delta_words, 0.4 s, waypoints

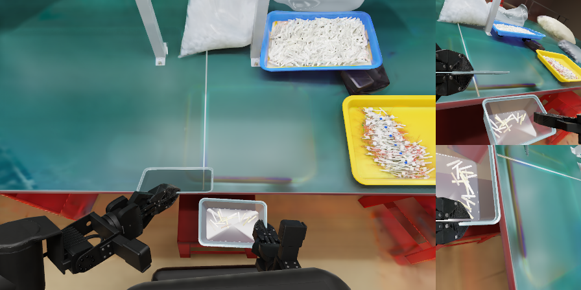R 100 843 85, -13 77 63, 98 20 -4, 5. L -120 732 155, 65 52 55, 1 72 -69, 5. Camera 847, -2 94 35, 100 2 0

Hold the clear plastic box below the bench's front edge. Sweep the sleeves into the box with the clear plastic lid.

R right 14 up 67 away 50 tipaway 0 close 5 L left 78 down 50 near 6 tipaway 26 tipleft 1 close 5
